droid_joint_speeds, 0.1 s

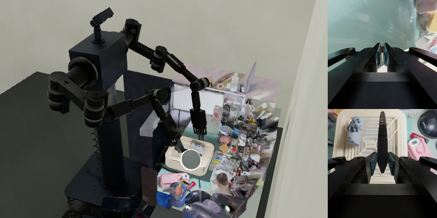R joints -13 70 -84 51 73 71, 522 -132 105, 48 -1 -88, -1 -100 0, 25. L joints 15 100 -22 97 -61 90, 597 63 26, 23 -17 -96, 80 -52 28, 7. Camera 918 -1470 1321, -28 78 -56, 94 34 0

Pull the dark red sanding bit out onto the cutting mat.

[-0.03, 0.00, 0.01, -0.03, -0.01, 0.01, 1.00, 0.01, 0.01, 0.02, 0.00, 0.01, 0.01, 1.00]
